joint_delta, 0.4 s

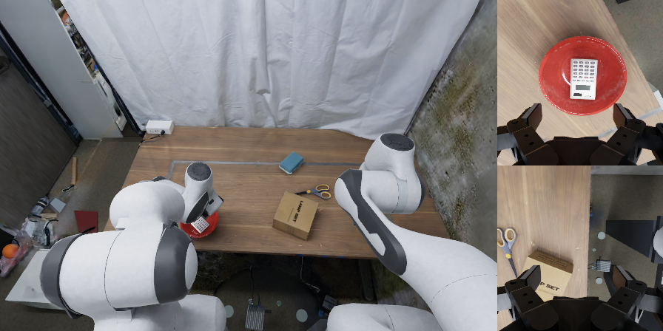R joints -1 -41 0 -153 -1 113 45, 334 -258 319, 2 -1 -100, -100 1 -2, 85. L joints 5 -10 -1 -159 26 156 63, 415 289 146, 15 19 -97, -79 61 0, 85. Camera -95 50 1081, 62 4 -78, 4 -100 -2

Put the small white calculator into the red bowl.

L497482497488473490521501
